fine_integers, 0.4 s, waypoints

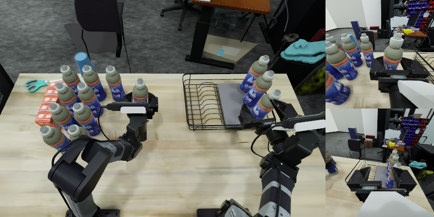R 357 -364 270, 99 12 -8, 12 -99 9, 92. L 470 79 164, 100 4 -7, 3 -100 -6, 64. Camera -2 -5 848, 50 -2 -86, -1 -100 1
35743,-36412,26998,-22870,-2331,-21122,9159,46980,7852,16353,-22519,225,-20987,6430

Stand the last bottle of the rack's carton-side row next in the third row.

32858,-41142,20573,-22881,-1902,-19850,9163,46080,16108,18638,-20225,-3575,-20641,2394
